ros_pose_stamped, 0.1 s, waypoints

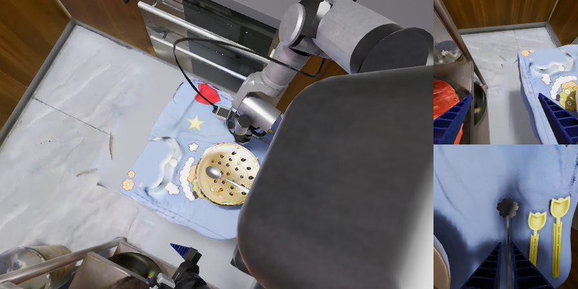R 184 -248 15, 8 1 -100, 1 -100 -1, 16. L 233 218 205, 79 -12 -60, -15 -99 1, 103. Camera 166 16 1093, 8 -17 -98, -90 -43 0
right_pose: {position: {x: 0.1836, y: -0.2477, z: 0.0149}, orientation: {x: -0.999, y: -0.005, z: -0.042, w: 0.003}}
right_gripper: {position: 0.0162}
left_pose: {position: {x: 0.2333, y: 0.2176, z: 0.2051}, orientation: {x: 0.892, y: -0.064, z: 0.446, w: 0.038}}
left_gripper: {position: 0.1034}

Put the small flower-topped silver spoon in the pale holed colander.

right_pose: {position: {x: 0.1831, y: -0.2493, z: 0.0143}, orientation: {x: -0.999, y: -0.005, z: -0.043, w: 0.003}}
right_gripper: {position: 0.0000}
